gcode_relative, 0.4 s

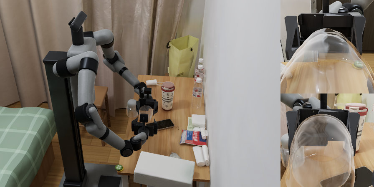R 352 -125 176, 1 100 0, 100 -1 0, 89. L 347 -61 176, 0 -100 -1, -100 0 1, 78. Camera 474 -1535 1319, -9 82 -56, 99 11 0

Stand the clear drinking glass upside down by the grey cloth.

T1 G91 G1 X0.4 Y7.4 Z0.1 A0.0 B0.0 C0.0 S86.3
T2 G91 G1 X0.1 Y-0.7 Z0.7 A-0.2 B0.0 C0.0 S37.2
